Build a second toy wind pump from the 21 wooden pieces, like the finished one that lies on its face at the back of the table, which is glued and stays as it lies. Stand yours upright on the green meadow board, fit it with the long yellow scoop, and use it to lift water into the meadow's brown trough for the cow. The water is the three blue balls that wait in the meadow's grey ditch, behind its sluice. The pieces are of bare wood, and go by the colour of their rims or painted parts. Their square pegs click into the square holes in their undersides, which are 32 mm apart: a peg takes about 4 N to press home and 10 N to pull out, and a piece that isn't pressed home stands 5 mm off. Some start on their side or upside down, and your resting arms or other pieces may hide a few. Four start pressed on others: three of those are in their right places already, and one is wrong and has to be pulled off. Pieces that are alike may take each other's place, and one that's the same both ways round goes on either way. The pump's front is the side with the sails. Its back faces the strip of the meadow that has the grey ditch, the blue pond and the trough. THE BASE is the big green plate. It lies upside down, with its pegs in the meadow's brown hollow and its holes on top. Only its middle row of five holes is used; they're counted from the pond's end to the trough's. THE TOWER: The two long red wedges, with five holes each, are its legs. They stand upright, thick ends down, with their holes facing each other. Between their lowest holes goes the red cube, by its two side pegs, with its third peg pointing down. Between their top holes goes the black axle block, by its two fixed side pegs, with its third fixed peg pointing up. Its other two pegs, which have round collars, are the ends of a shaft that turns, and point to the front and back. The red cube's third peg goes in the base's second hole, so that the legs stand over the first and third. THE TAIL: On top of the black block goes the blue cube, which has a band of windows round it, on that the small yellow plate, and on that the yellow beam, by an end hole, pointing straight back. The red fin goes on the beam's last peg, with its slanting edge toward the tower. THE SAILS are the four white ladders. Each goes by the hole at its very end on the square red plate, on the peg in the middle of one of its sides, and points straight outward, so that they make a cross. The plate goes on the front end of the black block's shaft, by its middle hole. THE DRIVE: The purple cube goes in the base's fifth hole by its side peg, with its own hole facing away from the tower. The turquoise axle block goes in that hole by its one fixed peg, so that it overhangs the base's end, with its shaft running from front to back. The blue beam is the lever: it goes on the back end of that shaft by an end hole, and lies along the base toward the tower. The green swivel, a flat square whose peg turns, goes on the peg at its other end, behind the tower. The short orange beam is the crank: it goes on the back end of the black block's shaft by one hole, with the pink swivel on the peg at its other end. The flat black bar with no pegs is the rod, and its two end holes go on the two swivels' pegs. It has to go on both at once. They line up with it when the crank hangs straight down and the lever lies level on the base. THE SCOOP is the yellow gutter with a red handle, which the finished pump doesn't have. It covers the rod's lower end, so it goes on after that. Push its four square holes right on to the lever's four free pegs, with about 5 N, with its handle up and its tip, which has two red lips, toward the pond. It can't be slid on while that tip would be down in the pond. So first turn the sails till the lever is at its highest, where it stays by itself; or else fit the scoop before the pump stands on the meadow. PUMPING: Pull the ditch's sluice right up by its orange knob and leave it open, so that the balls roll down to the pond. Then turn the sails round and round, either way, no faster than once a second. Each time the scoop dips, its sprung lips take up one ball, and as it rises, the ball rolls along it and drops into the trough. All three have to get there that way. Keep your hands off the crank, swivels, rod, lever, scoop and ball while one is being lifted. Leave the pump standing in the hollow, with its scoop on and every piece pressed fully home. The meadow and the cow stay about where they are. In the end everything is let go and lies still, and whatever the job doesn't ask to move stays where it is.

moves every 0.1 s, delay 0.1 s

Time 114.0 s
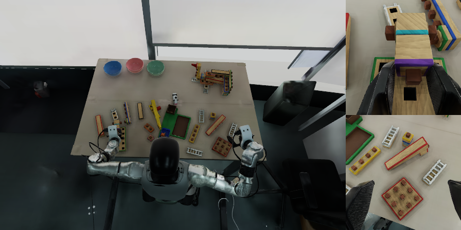C562 R585728347477564573595500530082e577713278 L418770371488549587599499514031e416715300

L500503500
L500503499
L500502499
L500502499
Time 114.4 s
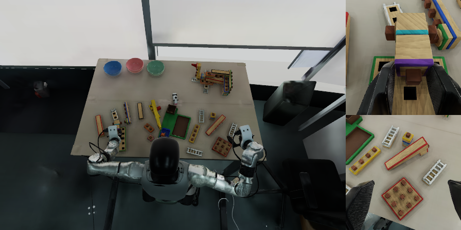C562 R585728347477564573595500530082e577713278 L418770371488548587599499514031e416715300

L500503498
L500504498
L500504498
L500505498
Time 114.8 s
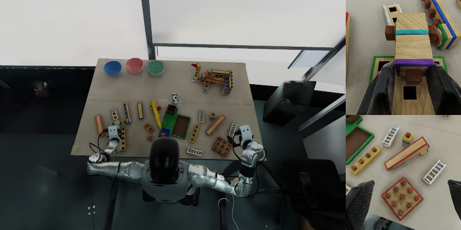C562 R585728347477564573595500530082e577713278 L418770371488548587599499514031e416716300

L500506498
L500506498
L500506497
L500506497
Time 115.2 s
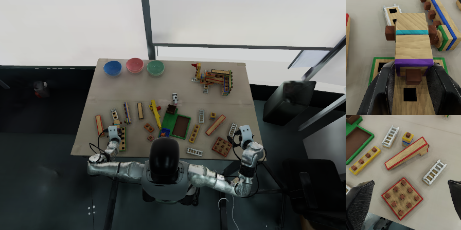C562 R585728347477564573595500530082e577713278 L418771371488547587599499514031e416716300

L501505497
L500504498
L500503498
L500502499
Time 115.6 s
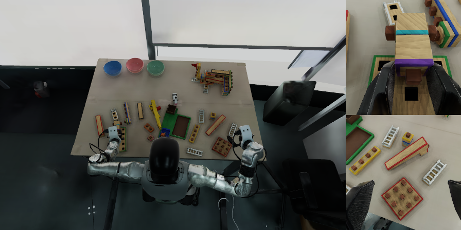C562 R585728347477564573595500530082e577713278 L418772370488548587599499514031e416717300

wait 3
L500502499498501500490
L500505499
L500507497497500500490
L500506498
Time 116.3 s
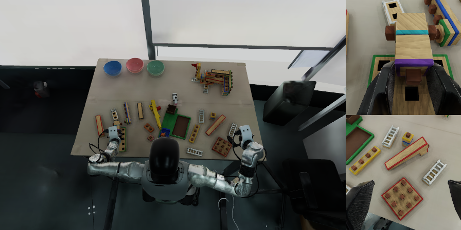C562 R585728347477564573595500530082e577713278 L418772370489549587599500513031e416717300

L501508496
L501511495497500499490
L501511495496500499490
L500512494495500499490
